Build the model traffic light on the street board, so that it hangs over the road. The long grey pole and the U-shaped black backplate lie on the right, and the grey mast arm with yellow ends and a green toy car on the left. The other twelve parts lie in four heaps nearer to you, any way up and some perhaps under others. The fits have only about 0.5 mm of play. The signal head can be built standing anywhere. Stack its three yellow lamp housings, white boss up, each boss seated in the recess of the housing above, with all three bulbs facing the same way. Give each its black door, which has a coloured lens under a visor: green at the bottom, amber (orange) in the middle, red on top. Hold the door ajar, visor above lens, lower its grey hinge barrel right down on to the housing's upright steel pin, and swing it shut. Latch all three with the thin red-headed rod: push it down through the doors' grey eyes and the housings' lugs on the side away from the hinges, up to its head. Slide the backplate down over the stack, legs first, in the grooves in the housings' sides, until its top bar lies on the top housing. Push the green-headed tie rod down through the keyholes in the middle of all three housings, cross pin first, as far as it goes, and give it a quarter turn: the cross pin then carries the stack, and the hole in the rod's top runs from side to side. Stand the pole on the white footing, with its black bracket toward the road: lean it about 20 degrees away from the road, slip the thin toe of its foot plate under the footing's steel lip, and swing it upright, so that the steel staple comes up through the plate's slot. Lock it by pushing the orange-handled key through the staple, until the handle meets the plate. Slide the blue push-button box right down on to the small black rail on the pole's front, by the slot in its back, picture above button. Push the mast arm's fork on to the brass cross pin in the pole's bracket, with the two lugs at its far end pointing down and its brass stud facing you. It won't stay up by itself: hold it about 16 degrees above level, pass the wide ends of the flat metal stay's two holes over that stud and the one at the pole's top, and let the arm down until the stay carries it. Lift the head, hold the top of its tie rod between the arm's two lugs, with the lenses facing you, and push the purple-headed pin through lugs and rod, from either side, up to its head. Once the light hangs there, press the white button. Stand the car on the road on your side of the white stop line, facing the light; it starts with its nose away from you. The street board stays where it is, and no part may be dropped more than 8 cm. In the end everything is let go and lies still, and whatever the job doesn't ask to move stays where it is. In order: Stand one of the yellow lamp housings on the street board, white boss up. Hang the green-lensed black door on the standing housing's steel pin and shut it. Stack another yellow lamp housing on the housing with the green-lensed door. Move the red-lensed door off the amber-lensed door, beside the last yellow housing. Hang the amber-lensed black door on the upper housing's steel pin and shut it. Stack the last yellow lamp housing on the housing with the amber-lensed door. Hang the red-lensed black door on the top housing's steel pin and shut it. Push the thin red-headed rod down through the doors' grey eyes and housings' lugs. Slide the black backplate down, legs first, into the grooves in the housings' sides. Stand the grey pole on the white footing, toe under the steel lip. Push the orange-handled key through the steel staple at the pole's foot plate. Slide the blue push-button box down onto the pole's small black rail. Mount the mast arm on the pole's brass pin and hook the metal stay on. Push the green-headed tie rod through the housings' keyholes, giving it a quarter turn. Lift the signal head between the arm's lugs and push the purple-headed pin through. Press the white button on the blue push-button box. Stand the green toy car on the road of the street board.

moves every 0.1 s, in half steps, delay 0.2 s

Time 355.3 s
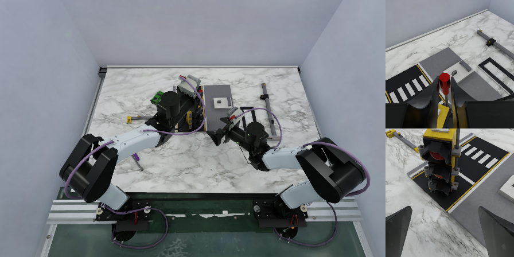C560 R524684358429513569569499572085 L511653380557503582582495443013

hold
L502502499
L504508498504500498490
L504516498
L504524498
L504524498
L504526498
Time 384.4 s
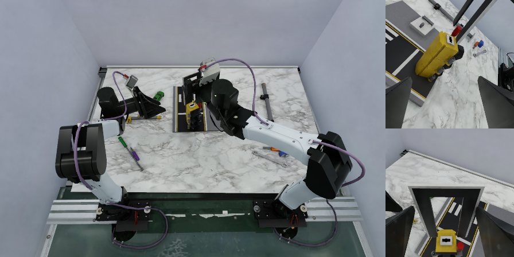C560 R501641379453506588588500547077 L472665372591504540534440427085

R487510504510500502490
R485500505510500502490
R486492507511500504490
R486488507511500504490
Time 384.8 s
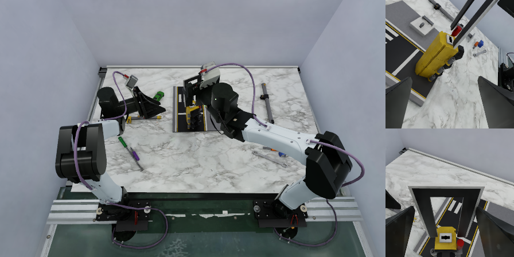C560 R502644378453506588588500547077 L472665372591504540534440427085

R485488505511500504490
R485488505511500504490
R487490504510500502490
R491488504510500502490
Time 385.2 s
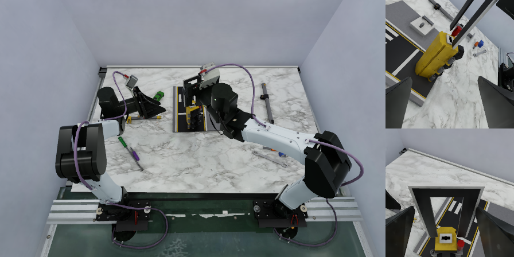C560 R501644378453505588588500547077 L472665372591504540534440427085

R497484504508502503490
R502486504505502502490
R501492502
hold
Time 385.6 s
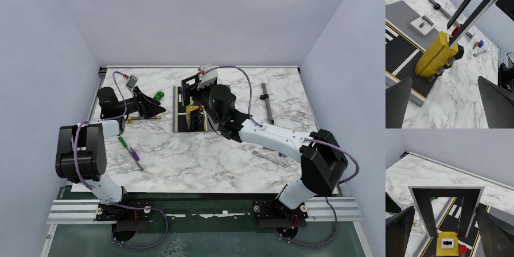C560 R500643379453501588588498547077 L472665372591504540534440427085

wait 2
R497506499
R497512499
R496518500
R496524502
R498522501
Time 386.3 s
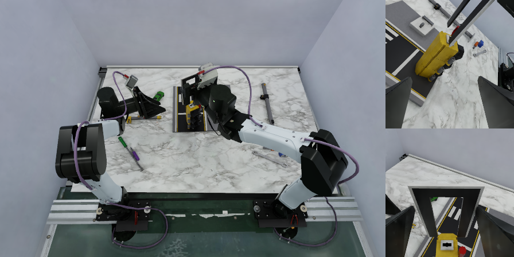C560 R499643379453501588588498547077 L472665372591504540534440427085

R500518500
R502510499
R501508497
R501508497
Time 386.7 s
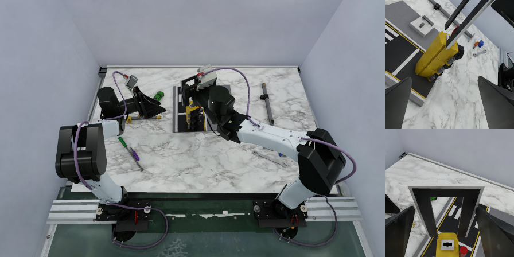C560 R499644379453501588588498547077 L472665372591504540534440427085

R501508497
hold
hold
hold
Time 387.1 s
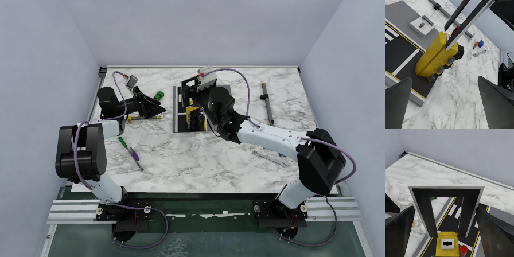C560 R499645379453501588588498547077 L472665372591504540534440427085

hold
R501502502
R504506503
R502508504
R502510504
R502506504
R502506504
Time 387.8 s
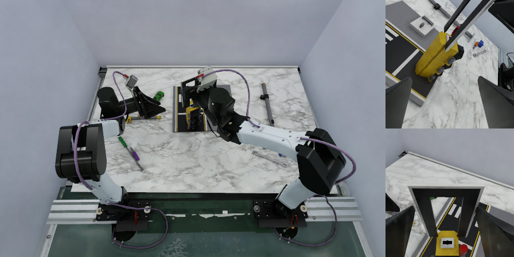C560 R499646379453501588588498547077 L472665372591504540534441427085

R503504505
R503504505
R503504505
R502504504
R502502504
hold
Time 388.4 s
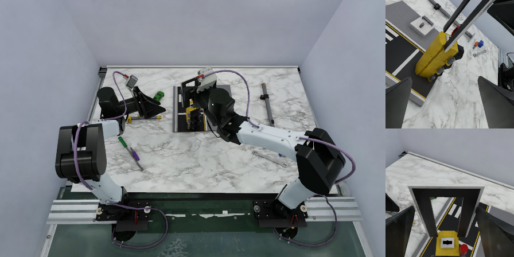C560 R499647379453501588588498547077 L472665372591504540534441427085

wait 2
R500504500501500502490
R499506498
R499512498502500504490
R500516500
R501520502
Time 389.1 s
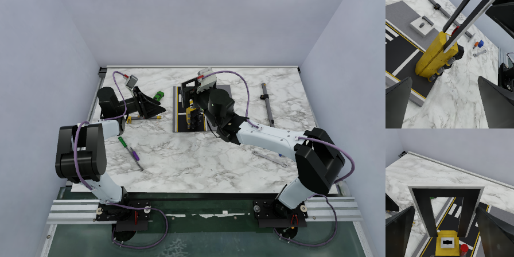C560 R499647379453501588588498547077 L472665372591504540534441427085

R499520503
R498522501
R500522500500500500490
R500514500
